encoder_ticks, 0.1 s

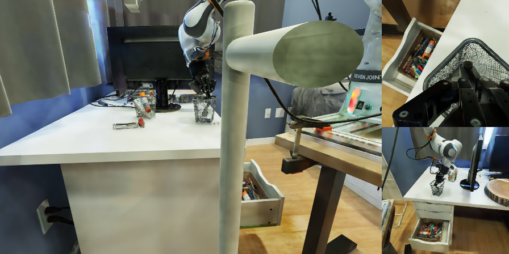R joints 16 40 18 -102 3 114 28, 415 329 102, -50 -4 -87, -7 100 -1, 10. Camera -286 789 250, 84 -45 -31, -48 -88 0
2236,2498,2249,885,2083,3340,2369,10

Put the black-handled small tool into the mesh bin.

2235,2496,2250,885,2084,3338,2369,2
